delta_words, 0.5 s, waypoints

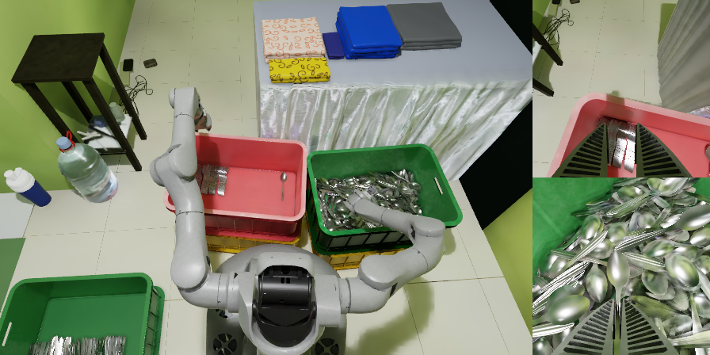R 467 1422 750, 31 86 41, 66 12 -74, 8. L -274 1099 955, -5 89 45, 99 -1 13, 39. Camera 1481, 0 84 54, 100 -1 0

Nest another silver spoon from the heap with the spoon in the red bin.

R left 4 up 48 near 7 close 4 L right 0 close 1
